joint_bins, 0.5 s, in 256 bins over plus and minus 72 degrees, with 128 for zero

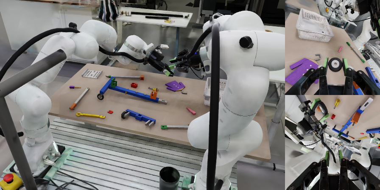R joints 15 -18 -4 -142 76 121 32, 448 -134 234, 12 89 -44, -86 -13 -50, 27. L joints -26 46 3 -73 -74 94 98, 548 -110 120, -47 -83 -31, -85 33 42, 40. Camera -731 -326 829, 80 24 -55, 29 -96 0

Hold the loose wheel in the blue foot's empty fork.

128 128 128 128 128 128 128 85 132 108 124 99 116 124 107 1
